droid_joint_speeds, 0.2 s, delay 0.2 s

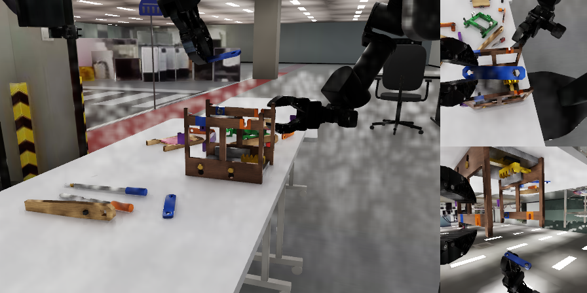R joints 5 -57 56 -94 56 1 -52, 317 -151 134, 72 69 7, -2 -8 100, 43. L joints -103 2 -140 -29 3 -87 -19, 455 20 295, -28 -36 -89, 16 90 -41, 21. Camera 174 842 318, 27 -92 -27, -96 -28 0

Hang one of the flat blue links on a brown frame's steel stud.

[0.00, 0.00, 0.00, 0.00, 0.00, 0.00, 0.00, 0.57, -0.17, 0.11, -0.39, -0.57, 1.06, 0.54, -0.39, 1.00]
